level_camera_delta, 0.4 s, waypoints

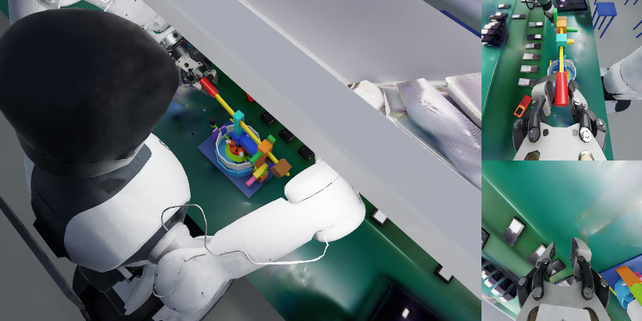R 284 1003 222, 16 92 -35, -99 15 -4, 30. L -89 798 517, 59 52 -61, -71 -1 -70, 23. Camera 1131, 0 94 35, 100 0 0

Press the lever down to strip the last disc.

R500500500500500500501 L495540506486500486477
